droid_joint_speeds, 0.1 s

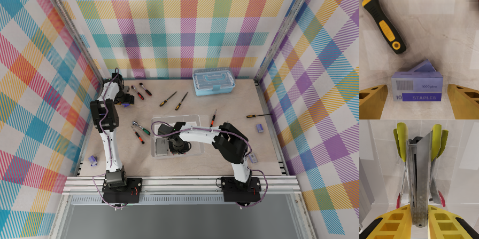R joints 63 114 80 -57 0 56, 172 14 41, 0 0 -100, 10 -100 0, 16. L joints 7 140 120 -59 2 7, 513 365 26, 18 -1 -98, -1 -100 1, 73. Camera -162 6 950, 51 0 -86, 0 -100 -1

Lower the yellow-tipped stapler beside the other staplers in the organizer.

[0.00, 0.00, -0.01, 0.02, 0.00, 0.00, 0.99, 0.00, 0.00, 0.00, 0.00, 0.00, 0.00, 0.20]
